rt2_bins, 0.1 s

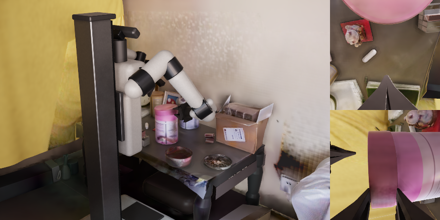R 448 65 196, 8 97 -22, 2 -22 -97, 32. L 452 265 250, 1 0 -100, -100 0 -1, 0. Camera -1063 -1122 905, 72 60 -34, 64 -77 0

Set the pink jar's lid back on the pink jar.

0 128 128 127 129 129 128 255 128 128 128 128 128 128 255
